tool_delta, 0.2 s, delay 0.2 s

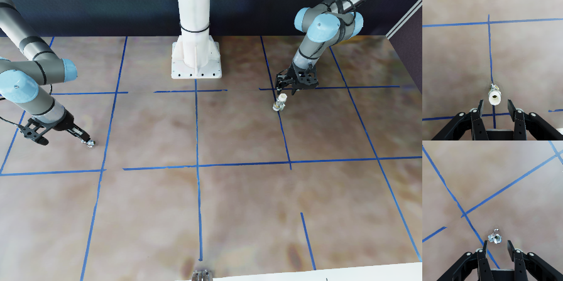R -488 724 340, 0 100 0, -87 0 49, 51. L 353 681 549, 0 100 0, -100 0 2, 60. Camera 805, 3 91 42, 100 -4 0

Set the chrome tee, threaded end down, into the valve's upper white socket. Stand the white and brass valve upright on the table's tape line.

R505501509500500498501 L501500514500500500501
